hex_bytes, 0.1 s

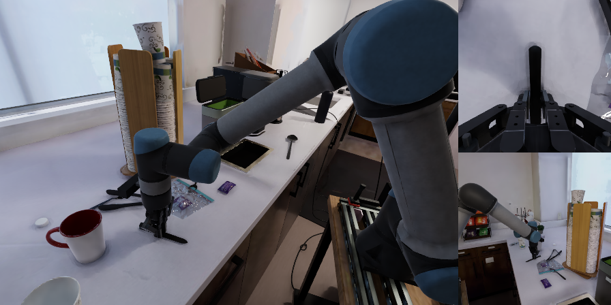R -156 515 447, 0 100 0, 31 0 95, 15. Camera 536, 4 48 87, 100 -8 0

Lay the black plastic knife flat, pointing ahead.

8028007CD800800800807
